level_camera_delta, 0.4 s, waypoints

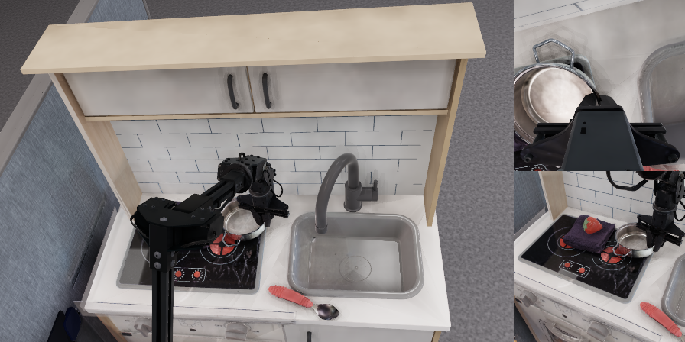R -92 818 588, 0 100 -1, 95 0 -32, 7. Camera 918, -10 75 65, 99 13 0

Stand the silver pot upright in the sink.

R502486505505500498493
